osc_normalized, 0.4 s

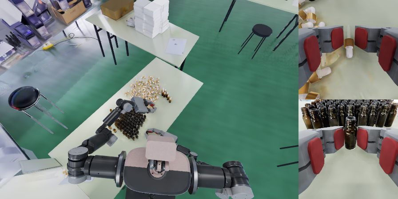R 342 78 25, 43 84 -32, 89 -46 -2, 23. L 598 29 19, 34 -62 -70, -90 -43 -6, 16. Camera -89 38 1300, 51 3 -86, 8 -100 1

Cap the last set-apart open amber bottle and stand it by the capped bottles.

[0.000, 0.000, 0.000, 0.000, 0.000, 0.000, 0.57, -0.001, 0.005, 0.005, 0.000, 0.000, 0.000, 0.36]
